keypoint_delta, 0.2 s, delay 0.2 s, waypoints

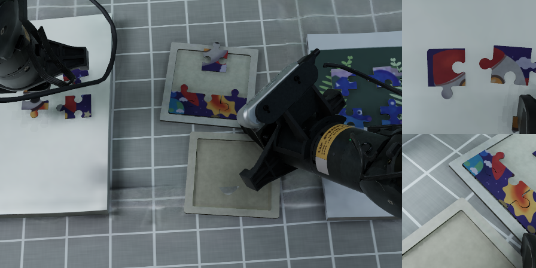R 49 695 343, -55 64 54, 71 1 71, 0. L -199 657 389, -2 95 30, 100 0 6, 8. Camera 711, -1 90 43, 100 2 0

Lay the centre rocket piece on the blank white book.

R499500500501500501501500500 L491516499493503492505503492
